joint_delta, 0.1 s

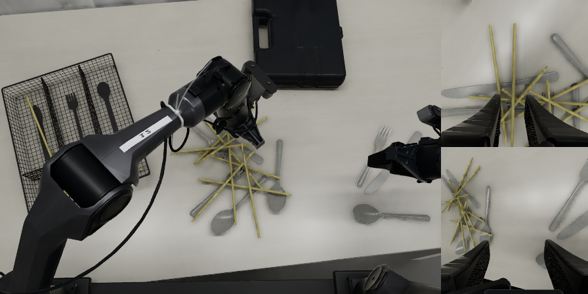R joints -38 85 -44 36 67 -49, 234 -331 145, 24 49 -83, -5 -85 -52, 59. L joints -45 129 -107 -1 62 9, 344 -56 95, 12 -14 -98, -80 -59 -2, 25. Camera -2 0 849, 37 -3 -93, -3 -100 2

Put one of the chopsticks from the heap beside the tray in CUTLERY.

R500500500500500500501 L495498499499496492501
